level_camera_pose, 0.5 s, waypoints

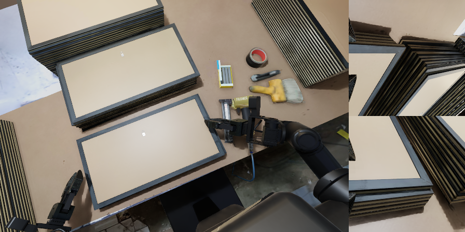R 155 728 156, -72 62 30, 69 67 26, 44. L -390 708 -65, 7 42 90, 68 -68 27, 44. Camera 803, 0 97 24, 100 0 0
R539682289428562530569567526044 L402677234507542590568432527044

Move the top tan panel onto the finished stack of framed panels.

R536681288427561529568568527043 L401679233508540591564428526043
